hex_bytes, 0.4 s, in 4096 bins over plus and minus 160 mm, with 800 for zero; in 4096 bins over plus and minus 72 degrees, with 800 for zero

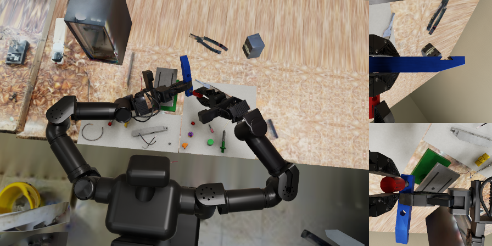R 70 1213 486, -53 65 54, -20 -72 67, 30. L 19 1244 553, 83 26 50, 52 -69 -50, 26. Camera 1445, 0 96 28, 100 0 0

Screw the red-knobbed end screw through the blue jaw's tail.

8087FB80D8017F8D6FFFF7F77F8801800800800FFF
